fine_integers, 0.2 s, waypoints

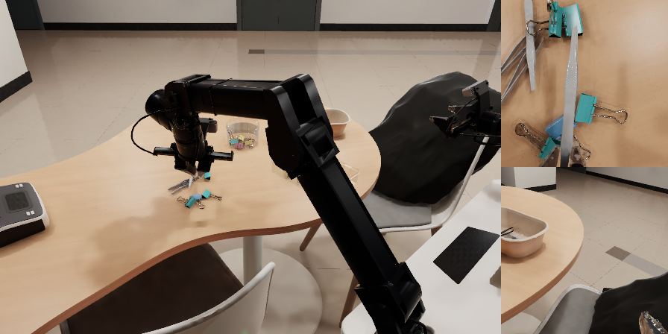R 248 -315 132, 99 -9 -13, -8 -99 6, 88. L 515 311 78, 27 -28 -92, -75 -66 -2, 7. Camera -119 709 565, 63 -56 -53, -66 -75 0
24809,-31461,13195,22902,-357,20007,8780,51520,31130,7848,26819,-12215,5578,682

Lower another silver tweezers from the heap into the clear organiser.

24809,-31464,13229,22897,-368,20019,8780,50537,28995,8247,27404,-10721,5264,0
